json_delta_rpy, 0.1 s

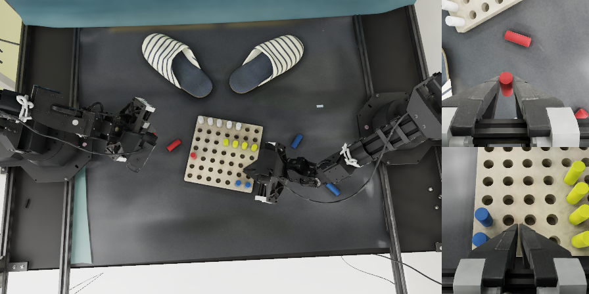R -99 -50 32, 19 72 -67, 97 -25 0, 0. L 1 196 97, 12 -42 -90, -74 56 -37, 12. Camera -219 23 875, 22 -1 -98, -5 -100 0

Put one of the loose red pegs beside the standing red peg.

{"right": {"position": {"x": 0.1, "y": -0.7, "z": -1.7}}, "left": {"position": {"x": -8.8, "y": -19.6, "z": -0.1}, "rotation": {"roll": -3.8, "pitch": 6.3, "yaw": 3.8}, "grip": 0.00}}
